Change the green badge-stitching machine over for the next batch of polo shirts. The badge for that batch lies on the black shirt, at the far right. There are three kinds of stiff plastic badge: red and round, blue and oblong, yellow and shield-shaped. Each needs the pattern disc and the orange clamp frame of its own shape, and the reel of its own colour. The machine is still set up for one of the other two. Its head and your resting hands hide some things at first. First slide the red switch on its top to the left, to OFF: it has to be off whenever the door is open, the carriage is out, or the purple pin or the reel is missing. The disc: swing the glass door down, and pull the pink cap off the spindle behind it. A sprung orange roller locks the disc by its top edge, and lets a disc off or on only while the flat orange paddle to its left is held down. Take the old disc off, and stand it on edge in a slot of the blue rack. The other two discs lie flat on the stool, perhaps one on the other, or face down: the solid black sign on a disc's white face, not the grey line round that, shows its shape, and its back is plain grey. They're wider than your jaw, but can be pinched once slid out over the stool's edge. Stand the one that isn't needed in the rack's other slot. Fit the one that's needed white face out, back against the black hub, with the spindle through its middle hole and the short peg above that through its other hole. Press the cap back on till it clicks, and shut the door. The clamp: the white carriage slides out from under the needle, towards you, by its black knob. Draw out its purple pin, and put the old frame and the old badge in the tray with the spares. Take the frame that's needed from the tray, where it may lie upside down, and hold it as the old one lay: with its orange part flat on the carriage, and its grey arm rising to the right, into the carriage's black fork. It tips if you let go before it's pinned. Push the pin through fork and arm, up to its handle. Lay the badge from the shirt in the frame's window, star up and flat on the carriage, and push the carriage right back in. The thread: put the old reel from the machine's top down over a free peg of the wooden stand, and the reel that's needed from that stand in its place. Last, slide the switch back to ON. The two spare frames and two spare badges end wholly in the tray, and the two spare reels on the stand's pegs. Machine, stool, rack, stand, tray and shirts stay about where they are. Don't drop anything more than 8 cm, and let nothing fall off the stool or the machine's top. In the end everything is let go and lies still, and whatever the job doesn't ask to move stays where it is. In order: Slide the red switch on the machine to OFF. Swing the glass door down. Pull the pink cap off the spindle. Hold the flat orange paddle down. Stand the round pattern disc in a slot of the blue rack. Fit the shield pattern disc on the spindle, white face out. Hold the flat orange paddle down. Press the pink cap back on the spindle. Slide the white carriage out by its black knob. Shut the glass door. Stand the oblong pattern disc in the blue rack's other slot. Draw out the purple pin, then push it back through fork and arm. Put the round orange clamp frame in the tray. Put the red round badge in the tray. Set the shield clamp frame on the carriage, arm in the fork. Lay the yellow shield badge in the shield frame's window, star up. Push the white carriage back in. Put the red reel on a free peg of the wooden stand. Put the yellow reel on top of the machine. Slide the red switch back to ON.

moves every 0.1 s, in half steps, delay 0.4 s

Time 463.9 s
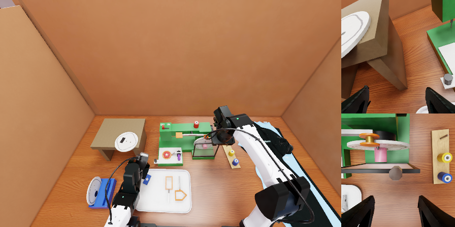C546 R556656347499596527600501501049 L450674335491541591591541490062

L479504492508538564500
L483508492508538562500
L483510492509540560500
L484514494509540558500
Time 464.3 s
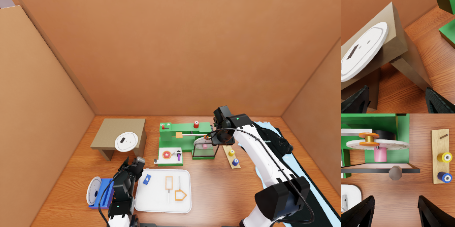C546 R556656347499596527600501501049 L442670333491528596577563489062

L488516493506540557500
L494510495504536551500
L496500499507532546500
L492488502510528543500
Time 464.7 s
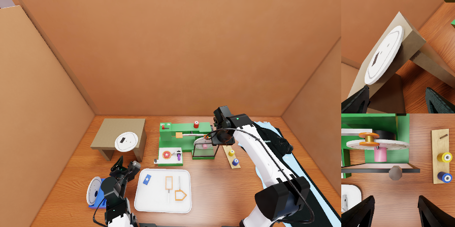C546 R556656347499596527600501501049 L435666331495515599557581491062

L485482505512522542500
L474478505514524546500
L464482504517526551500
L461488503517528551500
